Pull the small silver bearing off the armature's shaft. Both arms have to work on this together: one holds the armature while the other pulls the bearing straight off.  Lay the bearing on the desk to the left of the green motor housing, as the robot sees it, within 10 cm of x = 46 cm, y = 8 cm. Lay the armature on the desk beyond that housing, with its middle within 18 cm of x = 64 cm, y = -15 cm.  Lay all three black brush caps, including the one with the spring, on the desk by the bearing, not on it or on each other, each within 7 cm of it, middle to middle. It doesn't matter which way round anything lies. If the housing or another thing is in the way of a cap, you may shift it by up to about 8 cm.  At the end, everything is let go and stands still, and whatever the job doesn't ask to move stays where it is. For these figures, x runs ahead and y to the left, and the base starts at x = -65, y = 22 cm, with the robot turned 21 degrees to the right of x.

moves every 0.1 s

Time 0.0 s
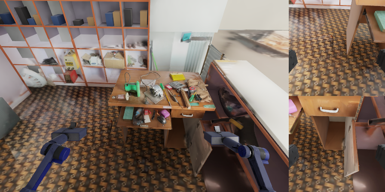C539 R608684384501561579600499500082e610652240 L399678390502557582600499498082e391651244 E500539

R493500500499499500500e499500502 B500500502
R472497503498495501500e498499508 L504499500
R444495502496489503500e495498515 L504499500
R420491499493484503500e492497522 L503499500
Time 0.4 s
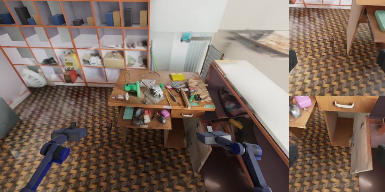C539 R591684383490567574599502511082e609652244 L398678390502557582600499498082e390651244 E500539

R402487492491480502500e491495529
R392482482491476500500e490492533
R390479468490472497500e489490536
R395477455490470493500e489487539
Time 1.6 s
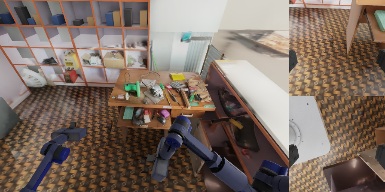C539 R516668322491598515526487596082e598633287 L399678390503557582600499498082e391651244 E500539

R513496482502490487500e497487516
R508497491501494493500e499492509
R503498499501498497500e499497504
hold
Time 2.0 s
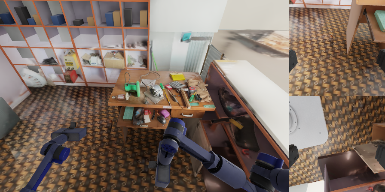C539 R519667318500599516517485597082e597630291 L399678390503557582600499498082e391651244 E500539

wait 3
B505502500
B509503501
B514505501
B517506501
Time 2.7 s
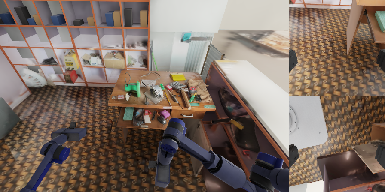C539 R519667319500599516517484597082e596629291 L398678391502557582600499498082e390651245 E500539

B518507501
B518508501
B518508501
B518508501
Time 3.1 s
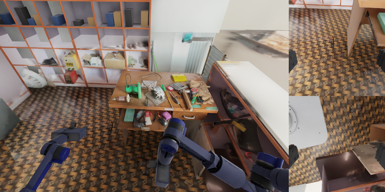C539 R518669319500599516516484597082e596632292 L397680389502557582600499499082e391654243 E500539

B518508501
B518507501
B518507502
B518507502
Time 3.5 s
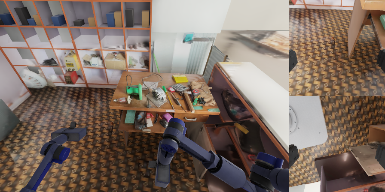C540 R515667316500599516515484598082e594630289 L394679386501557582600499499082e388652239 E500539

B518507502
B518508501
B518508501
B518508501
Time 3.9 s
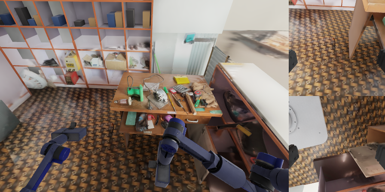C539 R517664320500599516515484598082e596627294 L396675390501557582600499499082e390649244 E500539

B518508501
B518507501
B518507502
B518507502
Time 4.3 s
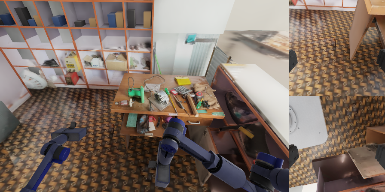C539 R517665319500599516515484598082e596628292 L396676388501557582600499500082e390650242 E500539

B517507502
B517508501
B517508501
B518508501
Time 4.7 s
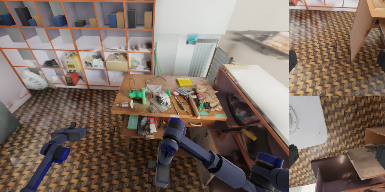C539 R517669318500599516516484597082e595632291 L397680389502557582600499498082e390654243 E500539

B518507501
B518507501
B518507502
B518507502
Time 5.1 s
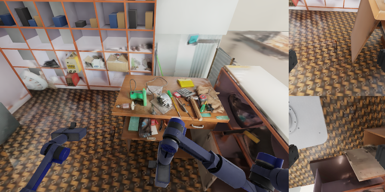C540 R516671318500599516515484598082e595633292 L395682388501557582600499499082e389655242 E500539

B518508501
B518508501
B518508501
B518508501
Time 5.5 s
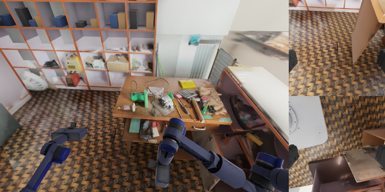C539 R517668318500599516516484598082e595631292 L396679388501557582600499499082e390653242 E500539

B518507501
B518507501
B518507502
B518507502
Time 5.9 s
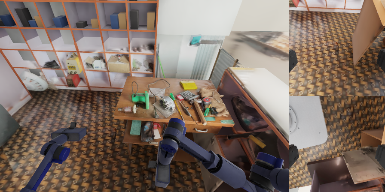C539 R519667320500599516514484598082e598630295 L397679389500557582600499501082e393652243 E500539

B518508502
B518508501
B518508501
B518507501
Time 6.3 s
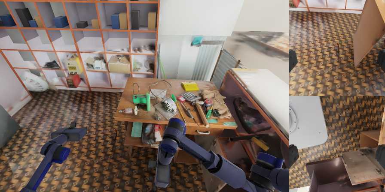C539 R520669321500599516515484598082e598632295 L399680391501557582600499499082e393654245 E500539

B518507501
B518507501
B518508502
B518508502
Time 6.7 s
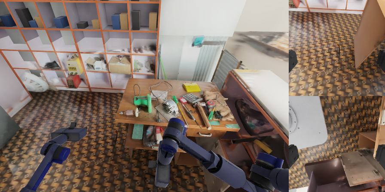C539 R519668317500599516515484598082e597631291 L398679388501557582600499499082e392653241 E500539

B518508502
B518507501
B518507501
B518507501
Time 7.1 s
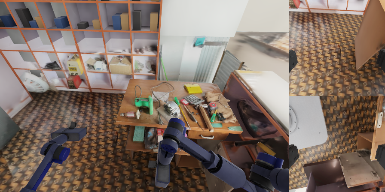C539 R517668318500599516516484597082e596630291 L397679389502557582600499499082e390653242 E500539

B518507501
B518508501
B518508501
B518508502
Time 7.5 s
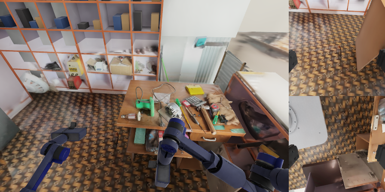C539 R519668323500599516515484598082e597631297 L398680393501557582600499499082e392653247 E500539

B518507502
B518507501
B518507501
B518508501
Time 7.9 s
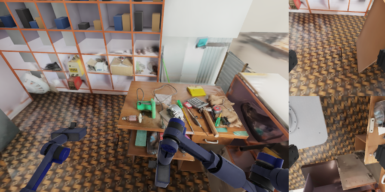C539 R518668320500599516515484598082e596631293 L396679389501557582600499499082e391653243 E500539

B518508501
B518508501
B518507502
B518507502
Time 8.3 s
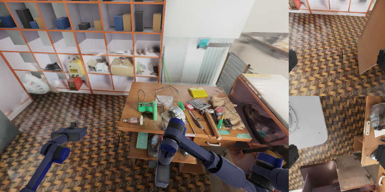C539 R519666319500599516515484598082e597629293 L398677389501557582600499499082e392651243 E500539

B518507501
B518507501
B518508501
B518508501
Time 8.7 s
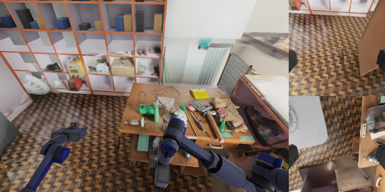C539 R519666320500599516514484598082e598629295 L397677389500557582600499500082e393651243 E500539

B518508502
B518507502
B518507501
B518507501
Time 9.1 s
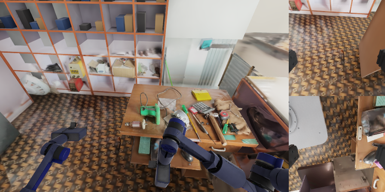C539 R518667319500599516515484598082e597630293 L397678389501557582600499499082e391652243 E500539

B518508501
B518508501
B518508501
B518507501
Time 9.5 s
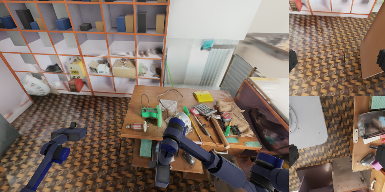C539 R521665320500599516516484597082e599628293 L400677391502557582600499499082e394650244 E500539

B518507502
B517507502
B517507502
B518508501
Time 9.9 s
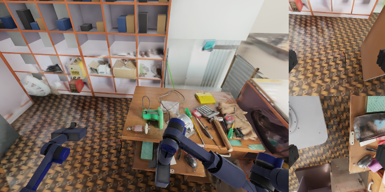C539 R520669319500599516516484598082e598631292 L399680389501557582600499499082e392653243 E500539

B518508501
B518508501
B518508501
B518507501
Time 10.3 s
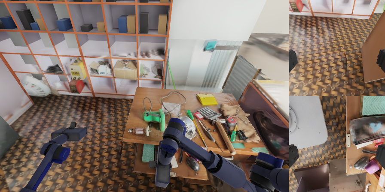C539 R520671319500599516515484598082e598634292 L399682388501557582600499500082e393656242 E500539

B518507501
B518507502
B518507502
B518507501
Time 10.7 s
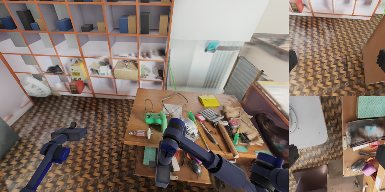C539 R517665319500599516517484597082e595628291 L397676391503557582600499498082e389650245 E500539

B518508501
B518508501
B518508501
B518507502
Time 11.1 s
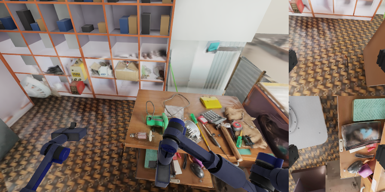C539 R516667322500599516516484597082e594629295 L395678393502557582600499499082e389651246 E500539

B518507501
B518507502
B518507501
B518508501
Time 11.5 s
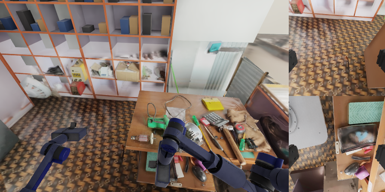C540 R521669321500599516515484598082e599632295 L399680391501557582600499499082e394654245 E500539

B518508501
B518508501
B518507502
B518507502
